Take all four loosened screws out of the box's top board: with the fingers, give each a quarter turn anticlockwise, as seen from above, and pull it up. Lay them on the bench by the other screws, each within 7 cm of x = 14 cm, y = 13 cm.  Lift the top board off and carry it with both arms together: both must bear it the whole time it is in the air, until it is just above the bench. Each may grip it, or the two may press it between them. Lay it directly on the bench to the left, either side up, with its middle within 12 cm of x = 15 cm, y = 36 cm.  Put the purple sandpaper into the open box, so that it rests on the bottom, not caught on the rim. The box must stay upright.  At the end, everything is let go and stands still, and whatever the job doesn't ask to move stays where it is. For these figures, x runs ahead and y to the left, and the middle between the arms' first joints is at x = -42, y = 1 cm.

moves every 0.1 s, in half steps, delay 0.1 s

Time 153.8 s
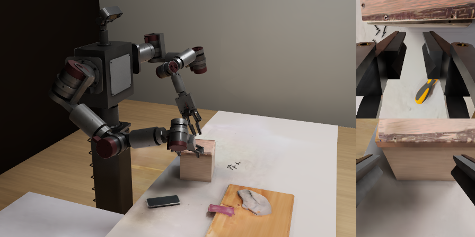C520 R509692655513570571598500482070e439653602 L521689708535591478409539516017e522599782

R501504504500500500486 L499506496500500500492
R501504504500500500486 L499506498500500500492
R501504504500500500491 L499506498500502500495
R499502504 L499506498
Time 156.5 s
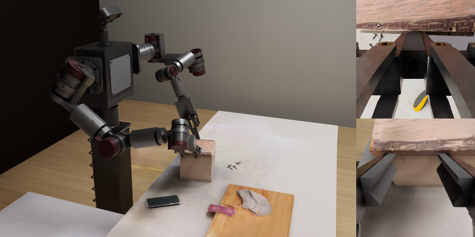C520 R509695660513570570598500482044e439654605 L521693705536591478409539515000e519602779

L498500494
L498498494
R499500504 L496498495
L496498495
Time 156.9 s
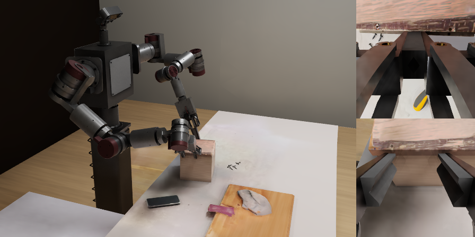C520 R509695660513570570598500482044e439654605 L521693705536591479409539516000e519602779

L498498494
R501498504 L497498492
R501498504 L497500492
R501500504 L497500492
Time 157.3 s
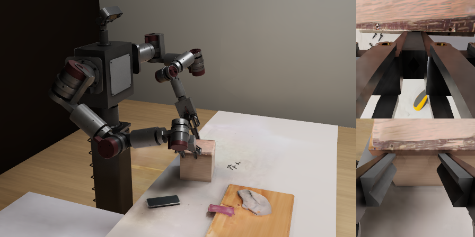C520 R509695660513570570598500482044e439654605 L521693705536591480409539516000e519602778

R501500504 L495498493
R499496504 L495496493
R499492504 L497494492
R499486504 L497486492
R499478504 L496478495
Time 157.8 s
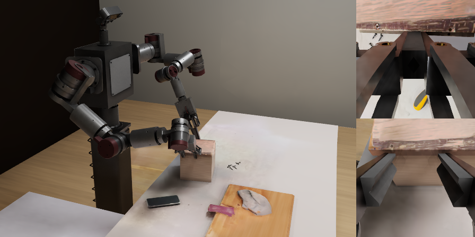C520 R509695660513571570598500482044e439654606 L521693705536591480409539516000e518601778

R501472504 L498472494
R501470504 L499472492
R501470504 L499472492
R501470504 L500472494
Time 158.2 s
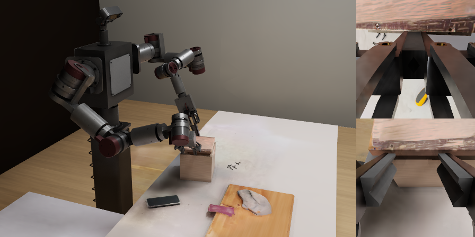C520 R509690660512571569598501481044e441652605 L520688705536591480409539516000e519599778

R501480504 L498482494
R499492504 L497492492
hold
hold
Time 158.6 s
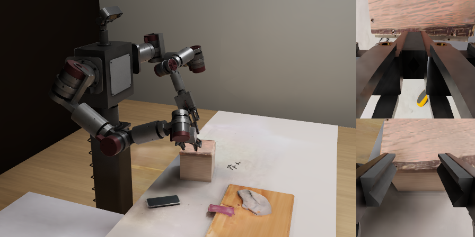C520 R510686661513570570598500481044e442651606 L520685703535591478409539516000e519597778

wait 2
R501506496 L502504506
R499512490 L502508512
R499508492 L501506508
R497508492 L503508508
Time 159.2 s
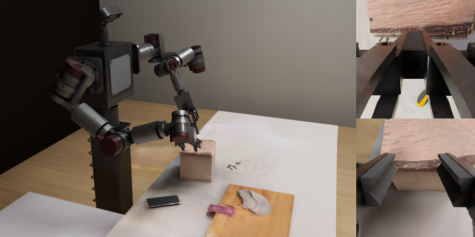C520 R509687660513570570598500482044e441652605 L519685704535591478410539517000e519597779

R497510492 L501510510
R499512490 L501508510
R499510492 L503508508
R498510494 L502510506
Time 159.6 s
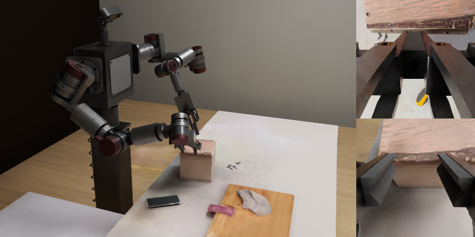C520 R509689659513570570598500482044e440652604 L520687706535591478410539517000e520598780

R499510496 L499510504
R499510496 L499510504
R499508498 L501508504
R499508498 L501506502
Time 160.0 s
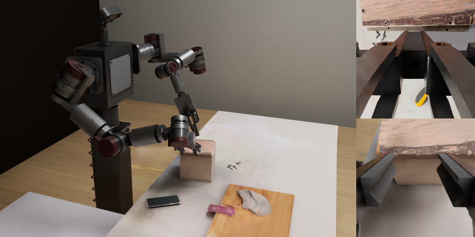C520 R509691658513570570598500482044e440653604 L520688706535591478410539517000e520599781

R500508500 L500506500
R500508500 L500508500
R500506500 L500506500
R500504500 L501506502
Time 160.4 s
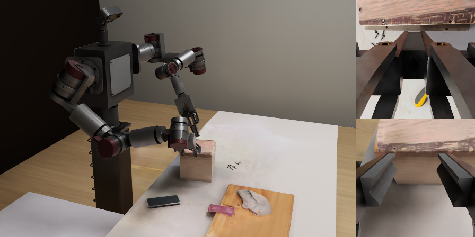C520 R509692658513570570598500482044e439653604 L520690706535591478410539517000e520600781

R500504500 L500506500
R500506500 L498506501
R500506500 L500504500
R500506500 L500504500
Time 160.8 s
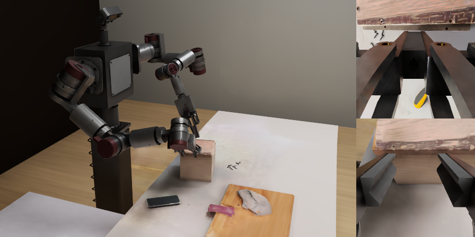C520 R509693658513570570598500482044e439653604 L520690706535591478410539516000e520601781

R500506500 L500504500
R500504500 L500506500
R498504501 L500506500
R501506502 L500504500
